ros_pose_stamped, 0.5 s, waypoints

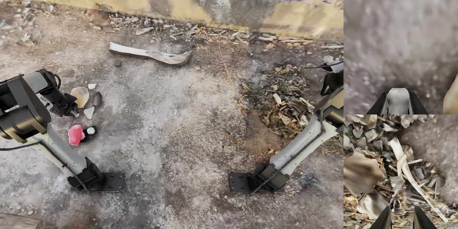R 331 -613 141, 1 -2 -100, 15 -99 2, 22. L 303 485 18, -3 -1 -100, 91 -42 -2, 21. Camera -70 0 733, 46 2 -89, 1 -100 -2
right_pose: {position: {x: 0.3311, y: -0.6133, z: 0.1415}, orientation: {x: 0.997, y: 0.075, z: 0.002, w: 0.012}}
right_gripper: {position: 0.0222}
left_pose: {position: {x: 0.3026, y: 0.4855, z: 0.0183}, orientation: {x: -0.843, y: -0.538, z: 0.013, w: 0.004}}
left_gripper: {position: 0.0207}

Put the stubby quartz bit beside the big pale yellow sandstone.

right_pose: {position: {x: 0.3310, y: -0.6133, z: 0.1413}, orientation: {x: 0.997, y: 0.075, z: 0.002, w: 0.012}}
left_pose: {position: {x: 0.3044, y: 0.4897, z: 0.0172}, orientation: {x: -0.845, y: -0.535, z: 0.004, w: 0.001}}
left_gripper: {position: 0.0138}
